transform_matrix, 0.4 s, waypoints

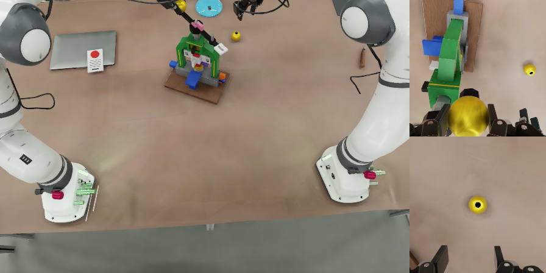R 618 -210 200, 12 2 -99, 46 -89 4, 58. L 531 58 336, -13 -47 -87, 95 -30 2, 46. Camera -315 14 1057, 41 -2 -91, -6 -100 -1
right matrix: 0.881 0.457 0.124 0.618 0.457 -0.889 0.024 -0.210 0.121 0.036 -0.992 0.200; gripper: 0.058
left matrix: 0.271 0.953 -0.135 0.531 0.829 -0.302 -0.471 0.058 -0.489 0.016 -0.872 0.336; gripper: 0.046

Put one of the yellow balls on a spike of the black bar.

right matrix: 0.881 0.457 0.124 0.618 0.458 -0.889 0.024 -0.210 0.121 0.036 -0.992 0.200; gripper: 0.057
left gripper: 0.057
